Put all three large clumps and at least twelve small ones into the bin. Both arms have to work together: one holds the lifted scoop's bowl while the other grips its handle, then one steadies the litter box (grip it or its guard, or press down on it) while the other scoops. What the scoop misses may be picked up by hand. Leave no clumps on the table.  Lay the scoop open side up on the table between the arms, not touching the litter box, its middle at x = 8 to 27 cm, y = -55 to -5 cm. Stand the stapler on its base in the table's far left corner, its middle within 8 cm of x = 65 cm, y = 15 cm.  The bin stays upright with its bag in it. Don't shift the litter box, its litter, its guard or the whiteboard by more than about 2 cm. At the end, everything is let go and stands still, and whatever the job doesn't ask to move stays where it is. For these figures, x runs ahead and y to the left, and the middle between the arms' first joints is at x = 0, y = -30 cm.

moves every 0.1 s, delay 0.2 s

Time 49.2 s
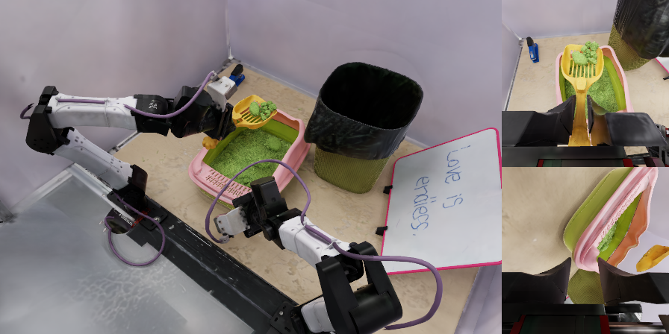C550 R504712394466570563467429562052 L487675434563539567572501431024

L512433483506513485490
L511437483506513486490
L511437483506513486490
L510439484505512486490
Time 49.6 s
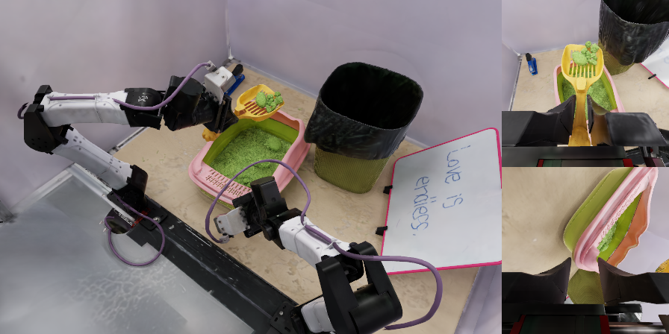C550 R504712394466570563467429562052 L489663431572532562565501424024

L508444485504511486490
L507452488503509487490
L506455489503508487490
L505456490502507487490
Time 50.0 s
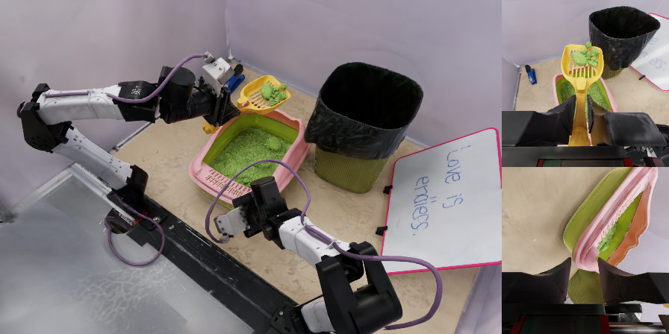C550 R504712394466570563467429562052 L491655428577526558559503419024

L505454490502507487490
L505452490501507486490
L504453491501507486490
L504456490501507487490
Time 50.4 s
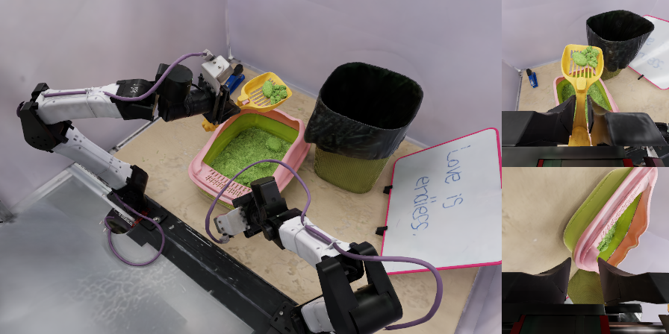C550 R504712393466570563467429562052 L491652427579524556557505418024

L504457490502506487490
L504459491501506488490
L504462492501505488490
L503464493500504488490
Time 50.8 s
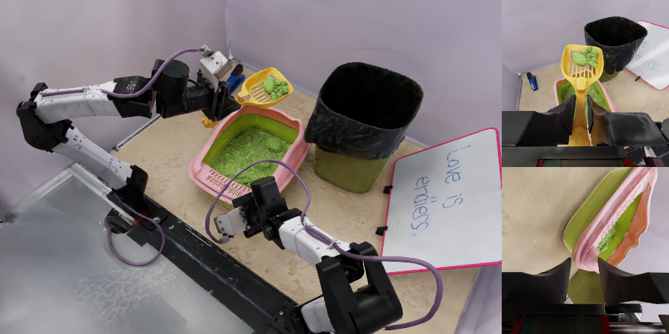C550 R504712393466570563467429562052 L492649427581522555555505417024

L503466493500504488490
L503467493499504488490
L504467493499504488490
L503469494499504489490
